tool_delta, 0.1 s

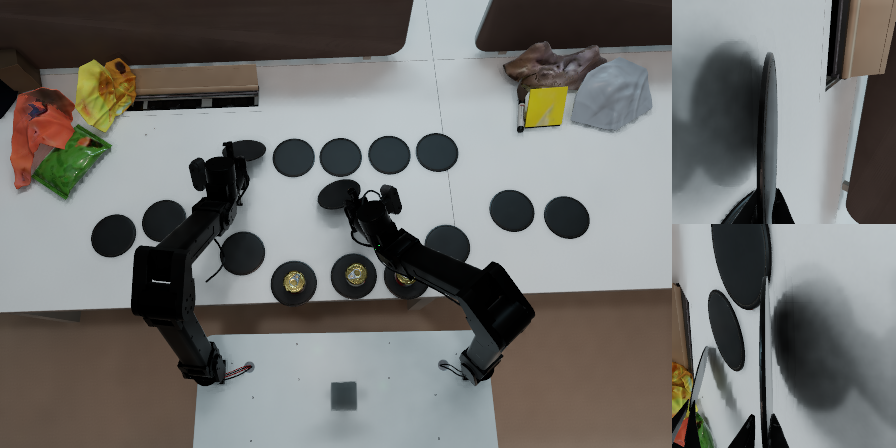R 12 1033 375, -44 58 69, 29 82 -50, 7. L -257 1033 494, 4 58 81, 1 -81 58, 7. Camera 1098, -1 95 30, 100 1 0

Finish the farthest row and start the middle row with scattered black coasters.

R505502499500504501513 L505500500499503499512
